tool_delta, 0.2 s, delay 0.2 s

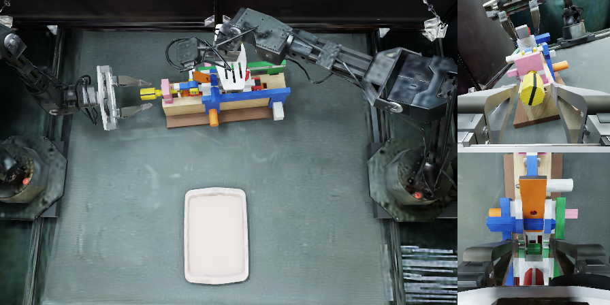R 2 860 398, -16 99 -3, -10 1 99, 40. L -184 903 375, 99 0 10, 10 28 -96, 40. Camera 993, 1 97 25, 100 -1 0

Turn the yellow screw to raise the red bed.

R500500500500500500460 L500501498500500415501
